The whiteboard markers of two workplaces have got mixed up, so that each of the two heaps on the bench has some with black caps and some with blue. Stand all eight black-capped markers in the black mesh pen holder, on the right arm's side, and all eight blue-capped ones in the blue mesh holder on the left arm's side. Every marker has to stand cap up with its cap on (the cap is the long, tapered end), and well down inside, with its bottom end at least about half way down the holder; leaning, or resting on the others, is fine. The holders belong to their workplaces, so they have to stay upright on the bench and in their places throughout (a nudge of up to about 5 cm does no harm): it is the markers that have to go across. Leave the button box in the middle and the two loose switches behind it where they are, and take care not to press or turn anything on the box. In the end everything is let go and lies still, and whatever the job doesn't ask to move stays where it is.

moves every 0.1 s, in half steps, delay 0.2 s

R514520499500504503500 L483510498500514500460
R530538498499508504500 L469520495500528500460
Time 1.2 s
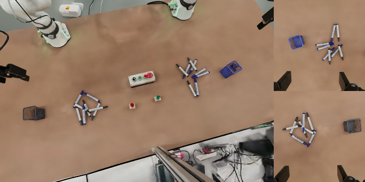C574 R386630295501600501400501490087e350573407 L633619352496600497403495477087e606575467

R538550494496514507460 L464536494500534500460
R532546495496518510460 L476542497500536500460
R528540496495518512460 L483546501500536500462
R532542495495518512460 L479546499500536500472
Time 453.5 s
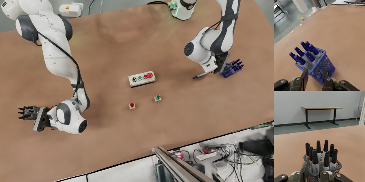C574 R348708267405526517517496598025e397635362 L646706351585553497468547418030e590589440

R511492500 L477506495533518509500
R510492501 L477506495533518509500
R510494501 L477506495533518509500
R510492501 L477506495531520507500
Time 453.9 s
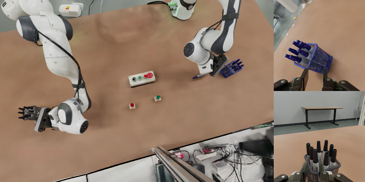C574 R350706267405526517517496598025e397636362 L641707350581559500454563437030e590589440

R510490501 L477508495530520509500
R507490501 L476508497532520510500
R507490501 L479506494532520510500
R507488501 L479506494530520509500
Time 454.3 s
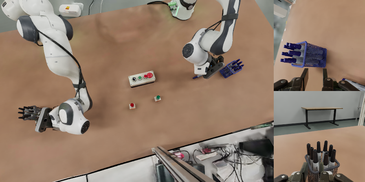C574 R352705267405526517517496598025e397636362 L635709349577563503442572462030e590589439

R507486501 L477508495529520510500
R504486501 L477508495529522510500
R504486501 L479506494529522510500
R504486501 L479508497529522510500
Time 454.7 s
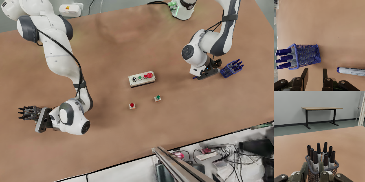C574 R353703266405526517517496598025e397636362 L630711348573568506433573489030e591590438

R506486503 L476508494527522512500
R506486503 L479506494527524512500
R504486501 L480506495527524512500
R504484501 L479508494527524512500
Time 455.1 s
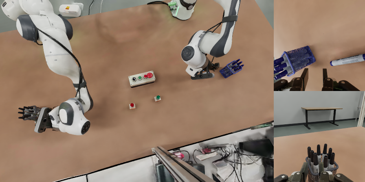C574 R354701266405527518517495598025e397635362 L625713347568572508427567516030e591591437

R503484503 L476510494526524513500
R504484501 L479508494526524513500
R504484501 L480508495526524513500
R503486500 L479508494524524512500
